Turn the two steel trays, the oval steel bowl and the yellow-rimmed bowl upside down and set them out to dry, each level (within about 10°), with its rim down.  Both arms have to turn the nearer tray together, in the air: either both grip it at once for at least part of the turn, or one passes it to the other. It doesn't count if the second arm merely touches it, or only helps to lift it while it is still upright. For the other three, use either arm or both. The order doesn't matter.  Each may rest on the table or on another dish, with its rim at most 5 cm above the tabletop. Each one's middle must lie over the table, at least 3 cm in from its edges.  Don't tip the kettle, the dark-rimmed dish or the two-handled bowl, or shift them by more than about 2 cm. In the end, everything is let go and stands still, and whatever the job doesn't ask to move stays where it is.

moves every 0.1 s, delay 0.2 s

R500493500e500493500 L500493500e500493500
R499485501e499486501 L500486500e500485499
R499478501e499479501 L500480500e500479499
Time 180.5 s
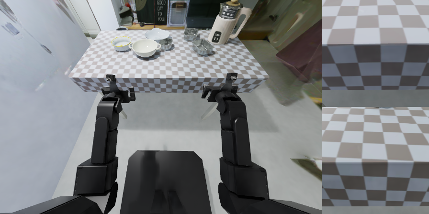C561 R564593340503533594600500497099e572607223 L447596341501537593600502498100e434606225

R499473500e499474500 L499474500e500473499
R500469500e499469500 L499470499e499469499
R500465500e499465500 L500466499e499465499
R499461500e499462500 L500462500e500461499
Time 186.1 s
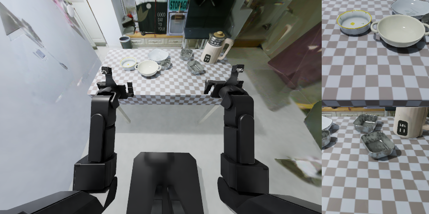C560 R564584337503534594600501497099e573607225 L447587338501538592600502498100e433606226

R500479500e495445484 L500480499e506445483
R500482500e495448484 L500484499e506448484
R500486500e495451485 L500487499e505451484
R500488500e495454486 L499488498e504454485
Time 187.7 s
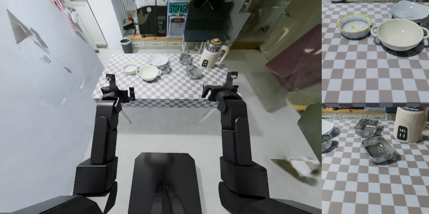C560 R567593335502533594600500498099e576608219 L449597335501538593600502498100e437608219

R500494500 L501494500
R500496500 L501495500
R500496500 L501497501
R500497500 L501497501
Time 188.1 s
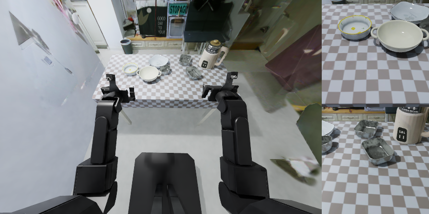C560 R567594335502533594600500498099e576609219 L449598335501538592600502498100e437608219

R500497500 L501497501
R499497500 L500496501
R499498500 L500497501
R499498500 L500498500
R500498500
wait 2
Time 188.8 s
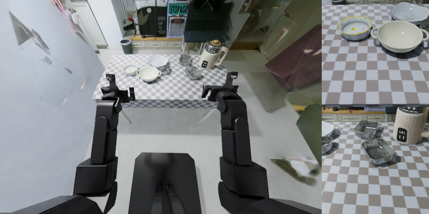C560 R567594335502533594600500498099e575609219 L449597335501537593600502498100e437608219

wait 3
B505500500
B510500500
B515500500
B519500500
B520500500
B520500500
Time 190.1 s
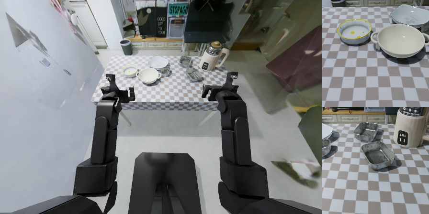C560 R566595337503533594600500497099e574610221 L449599338501537593600502498100e435610222

B520500500
B520500500
B520500500
B520500500
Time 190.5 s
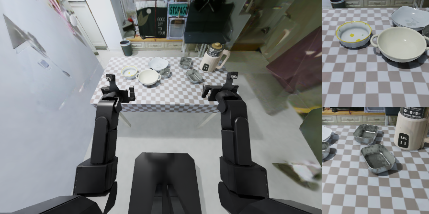C560 R567593339503533594600500497099e574608223 L449597339501537593600502498100e436608223

B520500500
B520500500
B520500500
B520500500
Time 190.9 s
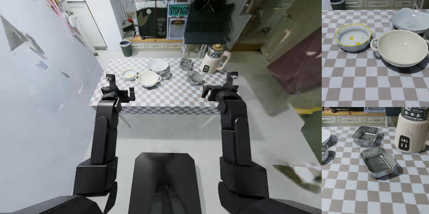C560 R567592334502533594600500497099e575607218 L449596334501537593600502498100e436607218

B520500500
B520500500
B520500500
B520500500
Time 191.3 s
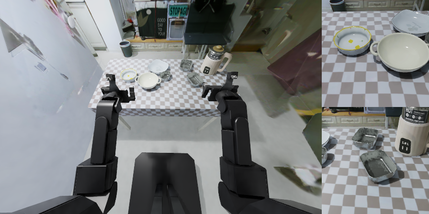C560 R569591341503533594600500497099e576606224 L451595341501537593600502498100e438606226

B520500500
B520500500
B520500500
B520500500
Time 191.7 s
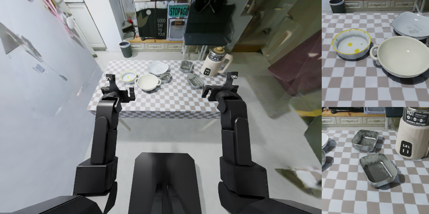C560 R567595337504533594600500496099e573611221 L449599339502537593600502496100e434610224

B520500500
B520500500
B520500500
B520500500
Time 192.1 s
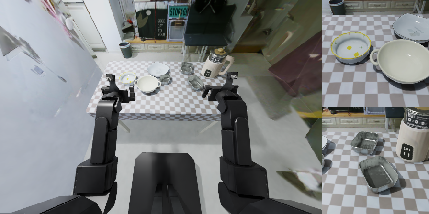C560 R567593339504533594600500496099e574608222 L450596340502537593600502497100e435608225

B520500500
B520500500
B520500500
B520500500
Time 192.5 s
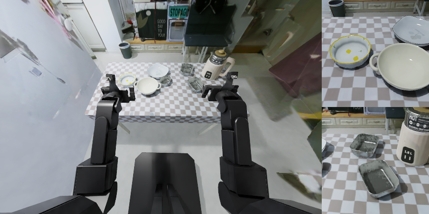C560 R565589341503533594600500497099e572605225 L447593341501537593600502498100e434604226

B520500500
B520500500
B520500500
B520500500
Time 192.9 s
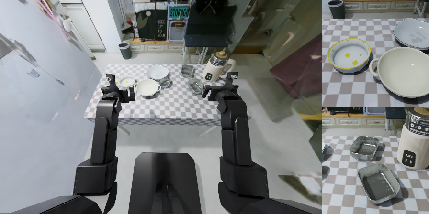C560 R562589342502533594600500498099e571604226 L444593341500537593600502499100e432604225

B520500500
B520500500
B520500500
B520500500
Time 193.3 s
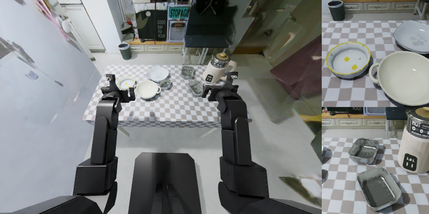C560 R565592337503533594600500496099e572607220 L448595338502537593600502497100e433607222

B520500500
B520500500
B520500500
B520500500
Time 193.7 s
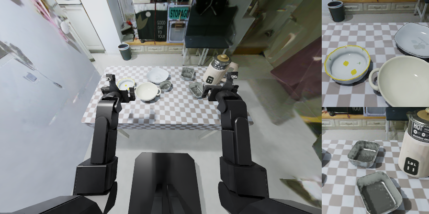C559 R568592338504533594600500496099e574607222 L450595340503537593600502496100e435607225

B520500500
B520500500
B520500500
B520500500
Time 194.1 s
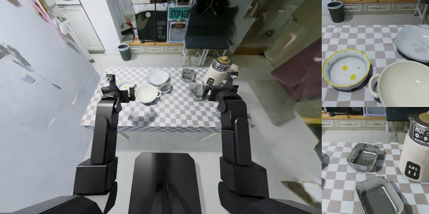C560 R569592337502533594600500497099e577607221 L451596337501537593600502498100e438607221

B520500500
B520500500
B520500500
B520500500
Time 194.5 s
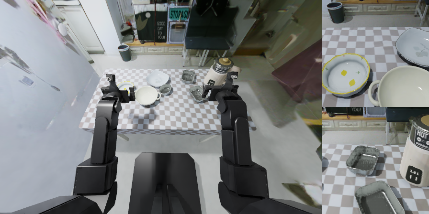C560 R571594338502533594600500497099e579609222 L453598338501537593600502498100e440609222

B520500500
B520500500
B520500500
B520500500
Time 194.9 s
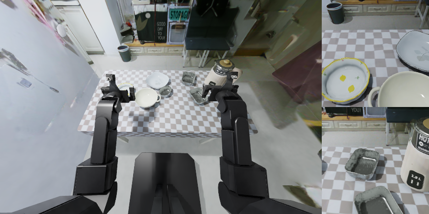C560 R565594338502533594600500498099e574609221 L448598337501537593600502498100e435609221

B520500500
B520500500
B520500500
B520500500
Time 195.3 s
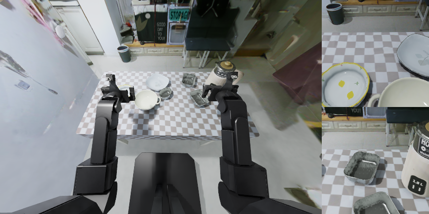C560 R568594339502533594600500497099e576609223 L451597339501537593600502498100e437609224

B520500500
B520500500
B520500500
B520500500
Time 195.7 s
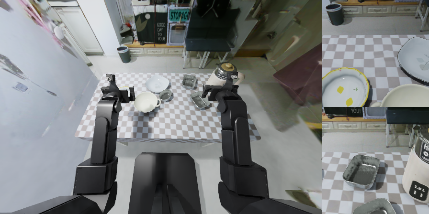C559 R567591341503533594600500496099e574607225 L449595343502537593600502497100e435606227

B520500500
B520500500
B520500500
B520500500
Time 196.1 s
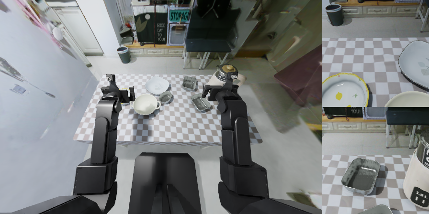C560 R569589340500533594600500500099e581605224 L452593337498537593600502501100e442604221

B520500500
B520500500
B520500500
B521500500
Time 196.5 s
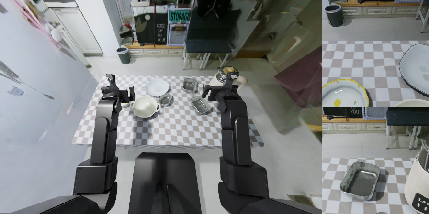C560 R564595338502533594600500498099e572611222 L446599338501537593600502498100e434610222

B520500500
B520500500
B520500500
B520500500
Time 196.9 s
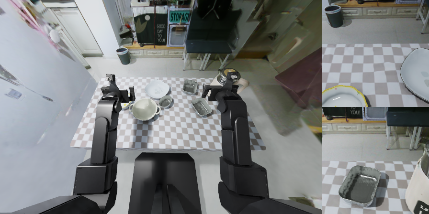C560 R570591334504533594600500496099e576606218 L452595336502537593600502496100e437606221

B520500500
B520500500
B520500500
B520500500
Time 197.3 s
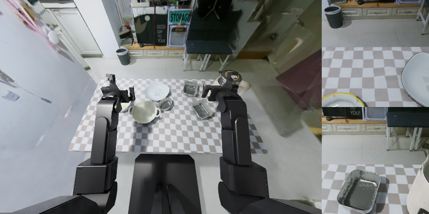C560 R568596340502533594600500498099e576611224 L450600340501537593600502498100e438611224

B520500500
B520500500
B520500500
B520500500
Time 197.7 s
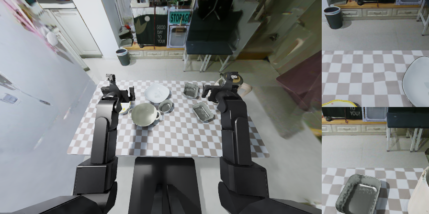C560 R570597338503533594600500496099e577612222 L453600339502537593600502497100e438612224

B520500500
B520500500
B520500500
B515500500
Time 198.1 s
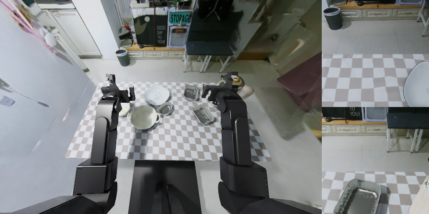C560 R565591337503533594600500497099e572606221 L447594338502537593600502497100e433606223

B510500500
B506500500
hold
hold
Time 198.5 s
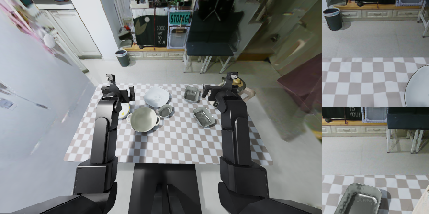C559 R571592339504533594600500496099e577608222 L453596341502537593600502497100e438607225

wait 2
L485510495494502498487
L471520490487505495487
L446531485482505497480
L438538483479505496487
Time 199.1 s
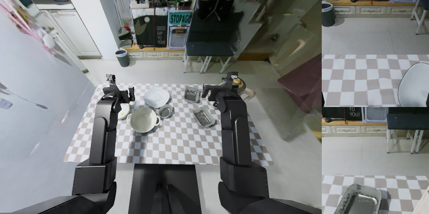C559 R571592339504533594600500496099e577608222 L451599338510544589599496491085e433605224

L435543481477505496479
L436543481477505495487
L438540483478505496480
L442539484479504496487
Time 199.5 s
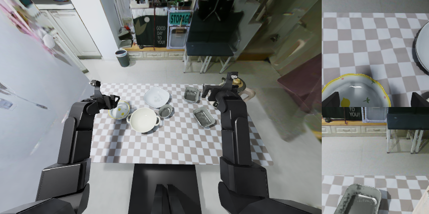C559 R571592339504533594600500496099e577608222 L431613331525567570597484481057e414598222

L451532487482503496490
L458525491486501496500
L470515496491501497500
L477512497493501498500
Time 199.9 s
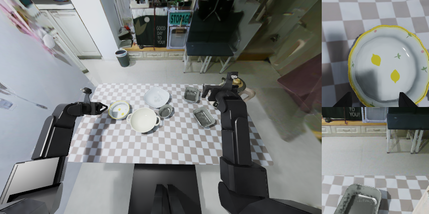C559 R571592339504533594600500496099e577608222 L414626325534580550594473479041e401589223

L488506499496500499500
L493501502
L497498502
L498498503
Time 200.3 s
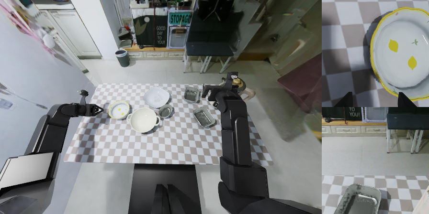C559 R571592339504533594600500496099e577608222 L408630324535583544594471480041e398586225

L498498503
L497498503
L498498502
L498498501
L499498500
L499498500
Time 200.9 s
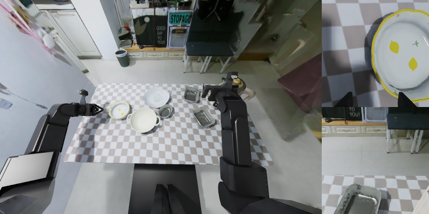C559 R571592339504533594600500496099e578608221 L408630324535583544594471480041e398586228

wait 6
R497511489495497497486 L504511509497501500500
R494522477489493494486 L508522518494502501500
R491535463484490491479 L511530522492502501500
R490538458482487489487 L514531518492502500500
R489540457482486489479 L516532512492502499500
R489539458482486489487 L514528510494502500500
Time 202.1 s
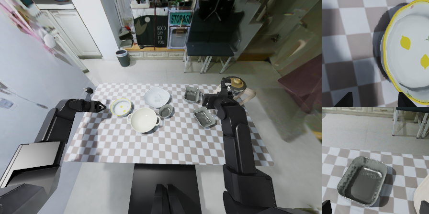C559 R567605327497552585599492508070e581606214 L410637332534587537594472480041e399586237

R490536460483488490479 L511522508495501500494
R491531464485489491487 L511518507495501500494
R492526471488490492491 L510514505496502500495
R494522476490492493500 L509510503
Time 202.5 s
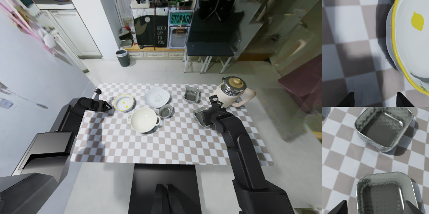C559 R562621312492572569595485527042e588603205 L413645336533589530594471481034e401587244

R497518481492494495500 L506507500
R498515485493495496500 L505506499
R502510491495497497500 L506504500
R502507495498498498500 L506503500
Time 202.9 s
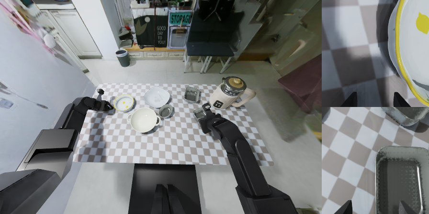C559 R559626305491579561592483536041e591601203 L413647337534590529594470481033e402587247

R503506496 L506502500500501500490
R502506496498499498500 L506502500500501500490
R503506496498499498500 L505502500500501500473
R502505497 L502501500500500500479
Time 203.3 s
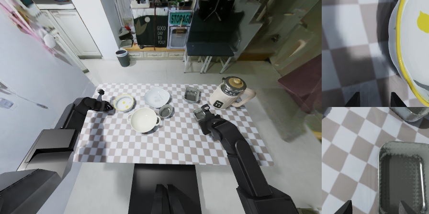C559 R559626304491579561591482537041e591601202 L414648337534590528594470481022e402587247

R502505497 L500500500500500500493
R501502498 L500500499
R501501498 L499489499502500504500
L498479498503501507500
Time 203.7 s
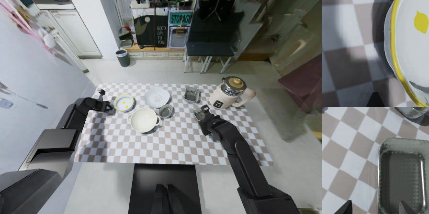C559 R560628304491580560591482538041e592601202 L415649336534590528593470480000e403588247

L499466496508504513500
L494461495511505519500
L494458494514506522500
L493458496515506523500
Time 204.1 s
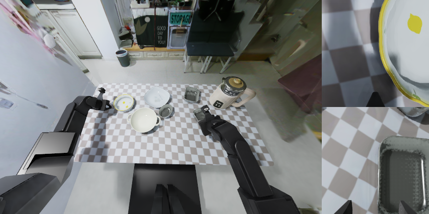C559 R560628304491580560591482538041e592600202 L414641335520592533596488476000e402588242

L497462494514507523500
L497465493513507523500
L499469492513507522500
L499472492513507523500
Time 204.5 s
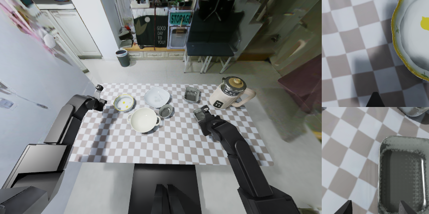C559 R560628303491580560591482538041e592600202 L410628334491586551592526472000e399587233

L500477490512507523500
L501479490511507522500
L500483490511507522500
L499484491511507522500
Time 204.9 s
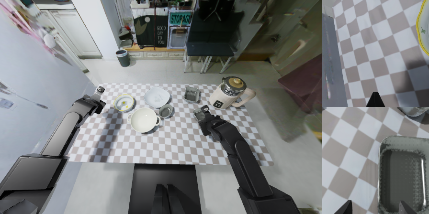C559 R560628303491580560591482538041e592600202 L408619332469567567575561474000e397586226

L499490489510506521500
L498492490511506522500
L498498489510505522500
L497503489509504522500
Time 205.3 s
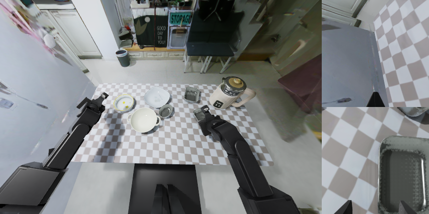C559 R560628303491580560591482538041e592600202 L406612330457538582547587485000e396585220

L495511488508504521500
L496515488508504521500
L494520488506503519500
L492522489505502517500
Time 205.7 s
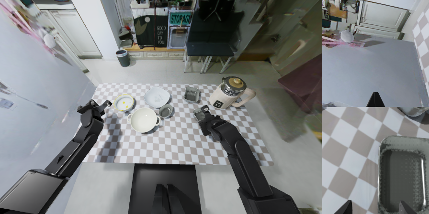C559 R560628303491580560591482538041e592600202 L405609328455505589514599502000e398586217

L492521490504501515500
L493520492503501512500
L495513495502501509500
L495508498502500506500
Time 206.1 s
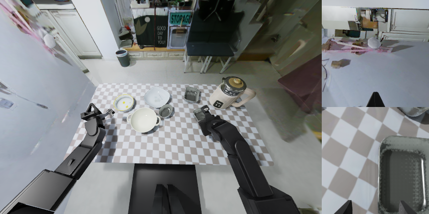C559 R560628303491580560591482538041e592600202 L403615324460486591492599512000e401588216

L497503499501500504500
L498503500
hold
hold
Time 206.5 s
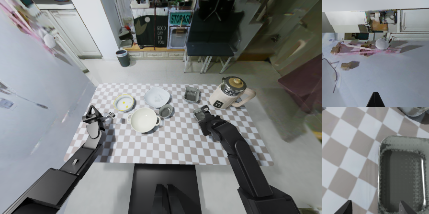C559 R560628303491580560591482538041e592600202 L402617324461482590487598514000e402589217

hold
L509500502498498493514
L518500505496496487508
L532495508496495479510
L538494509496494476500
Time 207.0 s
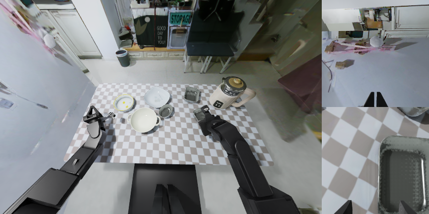C559 R560628303491580560591482538041e592600202 L403619325456490589493599507010e404591217

L540489511497494476508
L540490513496493475506
L539490513497493476510
L538491512497493475507
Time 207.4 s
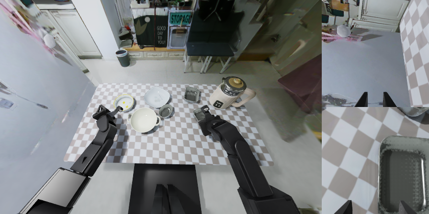C559 R560628303491580560591482538041e592600202 L417621327446518583526596496016e412596218

L536495511495493475510
L534495512496493476507
L533497513496492476510
L533501511495491476506
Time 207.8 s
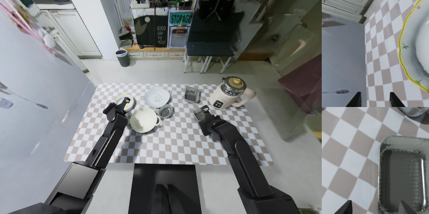C559 R560628303491580560591482538041e592600202 L432623330449545573558581491029e423602224

L532503511495491477509
L532505511494492476507
L529506510494493478500
L524507508494493481500
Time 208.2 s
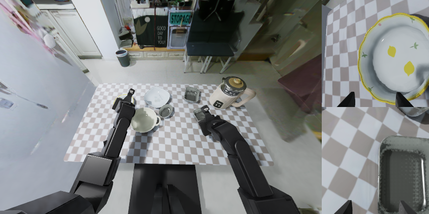C559 R560628303491580560591482538041e592600202 L446625334460568562583556492040e436607231

L520509505495494484500
L517507505496495487500
L512506503496496490500
L508503504497497492500
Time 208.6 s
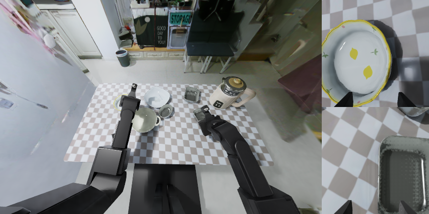C559 R560628303491580560591482538041e592600202 L455628336472580554593536495040e446608236

L503502502499498495500
hold
hold
L499501498
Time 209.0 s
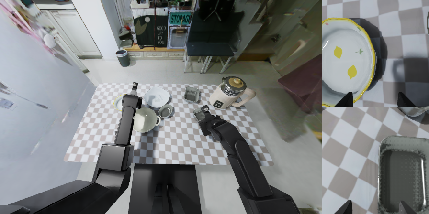C559 R560628303491580560591482538041e592600202 L458629337476582551595530496040e449609238

L499501498
hold
hold
hold
L496512507496499500500
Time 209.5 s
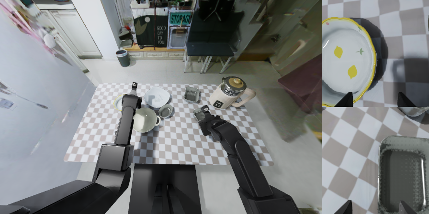C559 R560628303491580560591482538041e592600202 L457629337476583551596529497040e449608240

L492525514493498500500
L489530519492497500500
L489528518493497500500
L490526513493498501500
L491523511493499501500
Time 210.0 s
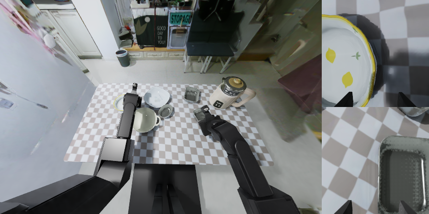C559 R560628303491580559591482538041e592600202 L454639343475587543596529498040e449607245

L491517510495499501494
L491513509496498500494
L493509506497499500495
L494506505
